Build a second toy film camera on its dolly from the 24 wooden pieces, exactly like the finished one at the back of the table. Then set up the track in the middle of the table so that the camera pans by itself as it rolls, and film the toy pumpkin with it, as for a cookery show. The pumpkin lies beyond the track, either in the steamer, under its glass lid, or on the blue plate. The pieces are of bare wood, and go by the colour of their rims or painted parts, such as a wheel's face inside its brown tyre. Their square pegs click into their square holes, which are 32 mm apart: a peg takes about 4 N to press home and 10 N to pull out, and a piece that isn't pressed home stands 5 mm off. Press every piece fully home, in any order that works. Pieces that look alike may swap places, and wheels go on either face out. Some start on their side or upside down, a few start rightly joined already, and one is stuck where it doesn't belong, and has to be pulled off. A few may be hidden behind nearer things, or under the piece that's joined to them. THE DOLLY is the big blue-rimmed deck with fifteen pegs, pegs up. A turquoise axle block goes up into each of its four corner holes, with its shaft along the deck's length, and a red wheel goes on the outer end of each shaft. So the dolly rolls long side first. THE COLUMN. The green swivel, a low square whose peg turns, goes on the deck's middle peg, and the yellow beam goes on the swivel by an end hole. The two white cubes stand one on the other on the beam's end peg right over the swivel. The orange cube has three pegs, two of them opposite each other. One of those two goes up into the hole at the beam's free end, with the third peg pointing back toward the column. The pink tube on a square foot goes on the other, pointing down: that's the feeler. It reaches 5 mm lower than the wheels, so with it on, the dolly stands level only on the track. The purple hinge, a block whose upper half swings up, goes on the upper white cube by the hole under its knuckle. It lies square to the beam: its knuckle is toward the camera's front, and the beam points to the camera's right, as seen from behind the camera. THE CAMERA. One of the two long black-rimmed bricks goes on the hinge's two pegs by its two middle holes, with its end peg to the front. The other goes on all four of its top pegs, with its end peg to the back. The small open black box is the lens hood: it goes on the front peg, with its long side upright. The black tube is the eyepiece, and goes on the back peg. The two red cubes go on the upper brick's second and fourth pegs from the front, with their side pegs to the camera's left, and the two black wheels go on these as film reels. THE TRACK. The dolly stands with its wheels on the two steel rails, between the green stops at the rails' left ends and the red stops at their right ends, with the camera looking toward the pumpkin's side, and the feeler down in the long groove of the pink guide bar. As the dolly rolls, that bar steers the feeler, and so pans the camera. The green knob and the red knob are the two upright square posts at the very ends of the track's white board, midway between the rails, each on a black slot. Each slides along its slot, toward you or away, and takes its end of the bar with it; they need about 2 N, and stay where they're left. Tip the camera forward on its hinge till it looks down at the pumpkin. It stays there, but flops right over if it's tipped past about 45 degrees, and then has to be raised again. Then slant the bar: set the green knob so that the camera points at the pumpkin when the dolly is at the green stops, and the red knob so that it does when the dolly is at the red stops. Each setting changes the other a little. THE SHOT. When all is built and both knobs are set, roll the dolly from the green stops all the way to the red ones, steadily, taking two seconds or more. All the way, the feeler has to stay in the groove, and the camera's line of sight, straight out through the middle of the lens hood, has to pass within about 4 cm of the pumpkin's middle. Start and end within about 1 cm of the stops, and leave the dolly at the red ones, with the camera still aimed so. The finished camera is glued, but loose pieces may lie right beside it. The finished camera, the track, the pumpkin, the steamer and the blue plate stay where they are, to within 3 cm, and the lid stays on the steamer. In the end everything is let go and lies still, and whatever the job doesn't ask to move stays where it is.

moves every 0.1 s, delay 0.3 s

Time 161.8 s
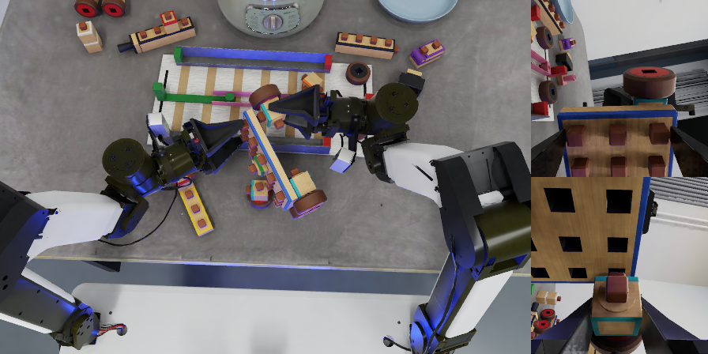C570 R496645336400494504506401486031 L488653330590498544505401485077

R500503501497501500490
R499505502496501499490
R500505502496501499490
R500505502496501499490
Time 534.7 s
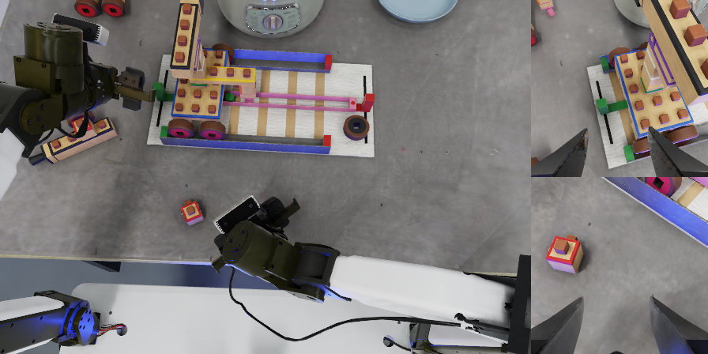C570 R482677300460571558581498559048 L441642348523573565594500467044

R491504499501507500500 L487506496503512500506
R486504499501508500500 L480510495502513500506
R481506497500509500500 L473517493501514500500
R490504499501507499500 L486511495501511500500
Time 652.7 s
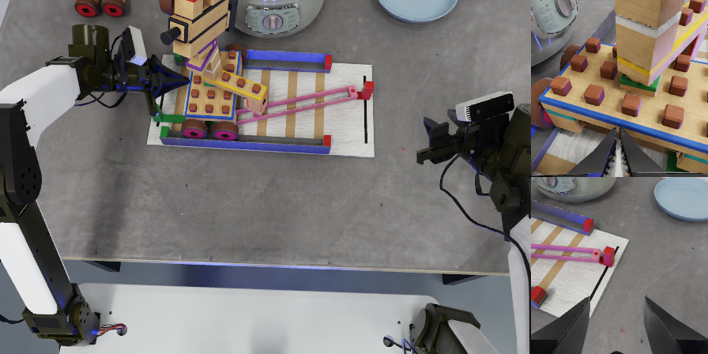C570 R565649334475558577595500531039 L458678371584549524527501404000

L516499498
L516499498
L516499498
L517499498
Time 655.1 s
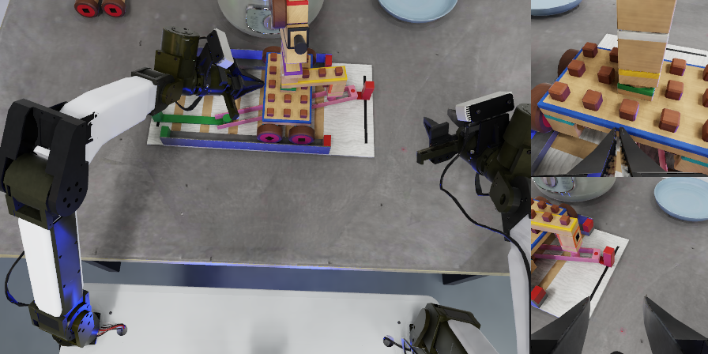C570 R565649334475558577595500531039 L496677368584549524527500404000

L510502500
L510501500
L509501500
L509502500
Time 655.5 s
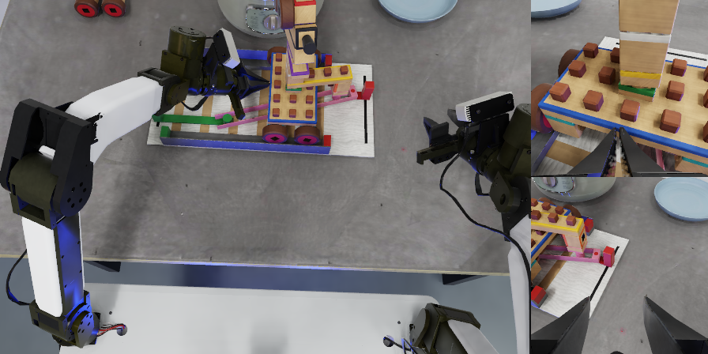C570 R565649334475558577595500531039 L498677368584549524527500404000

L506502500
L505502499
L504502499
L505502499
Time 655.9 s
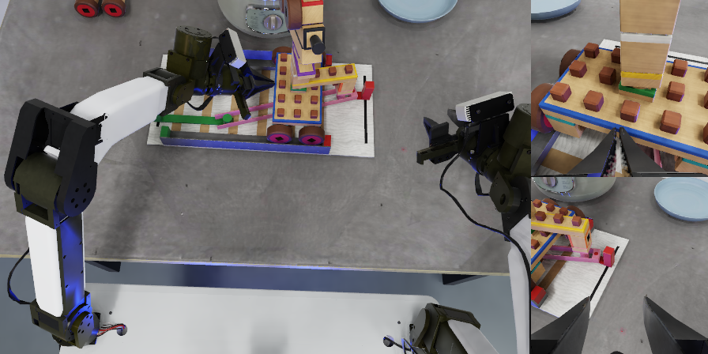C570 R565649334475558577595500531039 L500677368584549524527500404000

L505502499
L504502499
L504502499
L505502499
L504502499
L504502499
L505502499
L505502499
L504502499
L504502499
L505502499
L505502499
L504502499
L504502499
L505502499
L505502499
L504502499
L504502499
L505502499
L505502499
L504502499
L502501499
L500499499
L494496499500500499500
L488493498
L480491497
L475492496
L471491494499500500540
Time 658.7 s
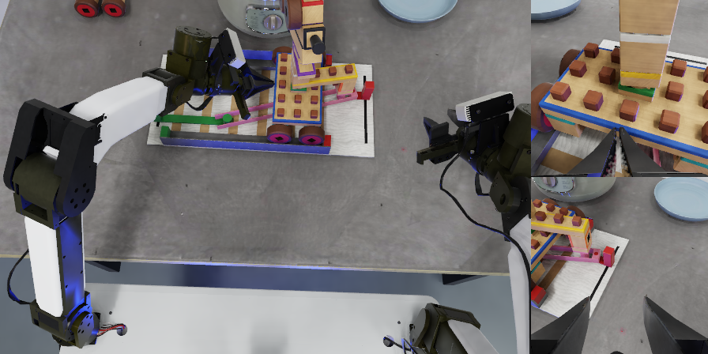C570 R565649334475558577595500531039 L499676368584549524527500404000

L470489494499501500540
L476490494500501500540
L481492494500501500530
L485494494499501500516
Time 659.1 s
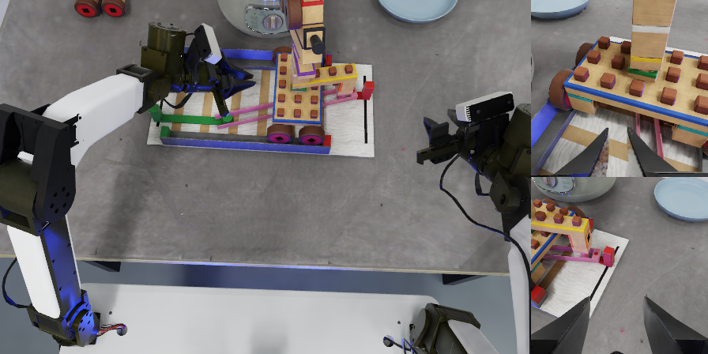C570 R565649334475558577595500531039 L489672368584548525528500404021

L487494495499501500506
L488495495
L491496495
L494497496
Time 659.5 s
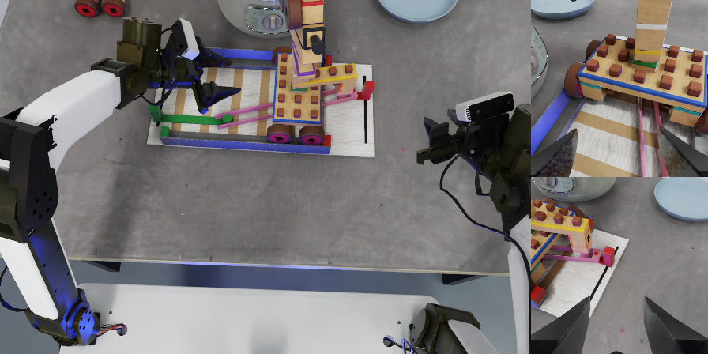C570 R565649334475558577595500531039 L481669367584548525528500404060

L495498497
L495497497
L494496497
L494495497
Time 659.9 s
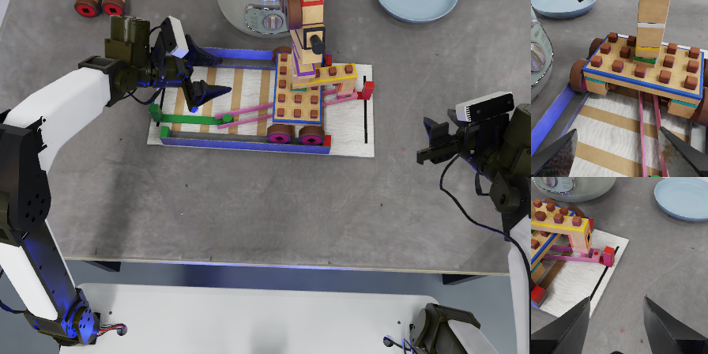C570 R565649334475558577595500531039 L478667366584549525528500404060

L496497497
L499498497
L501498498
L501499498
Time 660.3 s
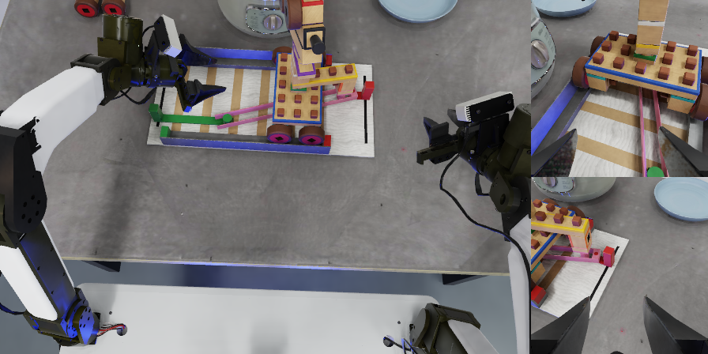C570 R565649334475558577595500531039 L475666366584549524528499404060

L501499498
L501499498
L501499498
hold
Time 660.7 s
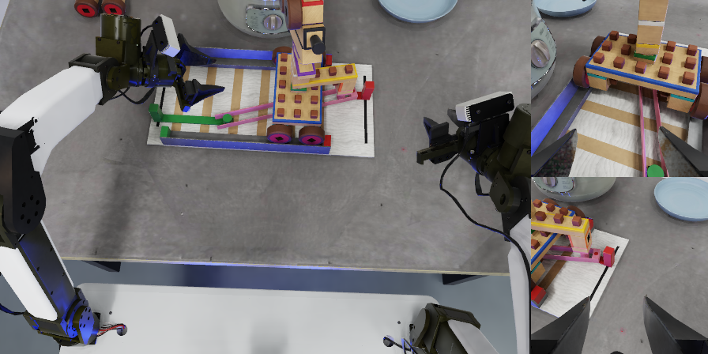C570 R565649334475558577595500531039 L475666366584549524528499404060

hold
hold
hold
hold
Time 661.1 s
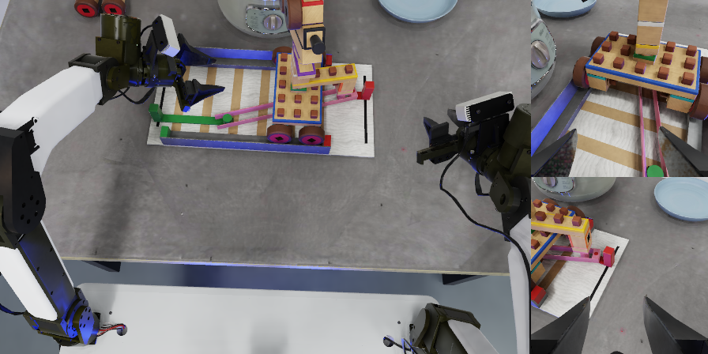C570 R565649334475558577595500531039 L475666366584548524528499404060

hold
hold
hold
hold
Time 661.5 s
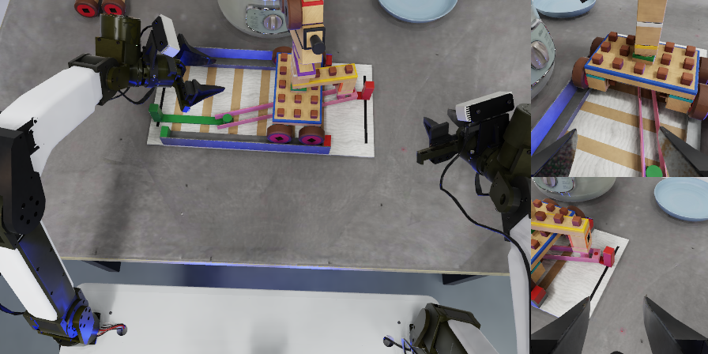C570 R565649334475558577595500531039 L475666366584548524528499404060

done
